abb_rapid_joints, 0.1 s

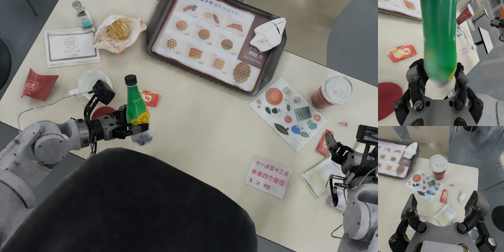R joints -97 -45 102 -117 -43 -3 48, 461 -349 205, 80 20 -57, 25 -97 1, 120. L joints 127 -63 -95 -123 30 -19 -30, 276 178 126, 63 -64 -44, -30 -73 62, 67. Camera 186 -19 1031, 15 7 -99, 43 -90 0
T_ROB_R: MoveAbsJ [-96.6,-45.0,102.4,-117.3,-43.2,-3.2,48.0], vmax, fine, tool0;
T_ROB_R: g_MoveTo 120.2;
T_ROB_L: MoveAbsJ [127.4,-63.1,-95.0,-123.0,30.1,-19.3,-29.7], vmax, fine, tool0;
T_ROB_L: g_MoveTo 66.8;

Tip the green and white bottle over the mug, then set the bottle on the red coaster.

T_ROB_L: MoveAbsJ [128.7,-64.5,-98.7,-123.0,18.5,-12.2,-34.3], vmax, fine, tool0;
T_ROB_L: g_MoveTo 26.9;
